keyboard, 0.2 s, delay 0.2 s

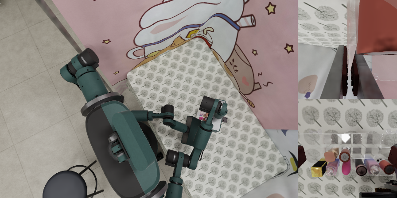R 357 998 104, 20 98 -6, -28 0 -96, 86. L 319 1067 15, 80 55 -24, 28 1 96, 2. Camera 1160, 0 98 22, 100 0 0

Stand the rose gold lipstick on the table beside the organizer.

R> a3 r1 w3 L> s1 x2
